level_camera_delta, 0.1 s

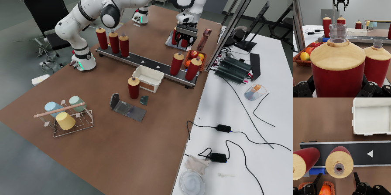R 275 469 787, -1 100 0, -91 -1 41, 60. L 502 607 1410, -36 26 -90, -93 -2 37, 77. Camera 772, 5 81 59, 100 -6 0

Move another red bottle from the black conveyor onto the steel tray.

R501499500500501500499 L503528495499500498460
